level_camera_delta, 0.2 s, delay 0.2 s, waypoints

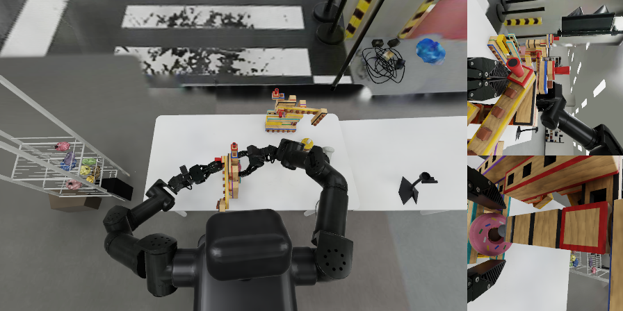R -10 1193 404, -81 58 -10, -13 0 99, 83. L -54 1082 391, 90 0 44, 44 0 -90, 0. Camera 1337, -1 93 37, 100 1 0

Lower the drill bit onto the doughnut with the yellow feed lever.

R520490500500501499497 L500504502500500500500
